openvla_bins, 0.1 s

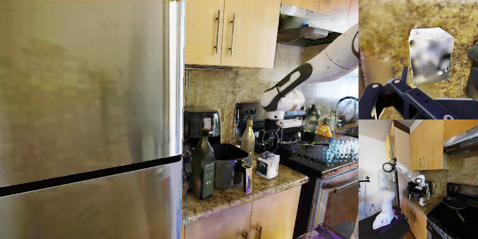R 476 154 965, -2 98 21, -92 7 -39, 86. Camera 507, 1 -98 -22

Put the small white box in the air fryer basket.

128 132 129 128 125 127 249
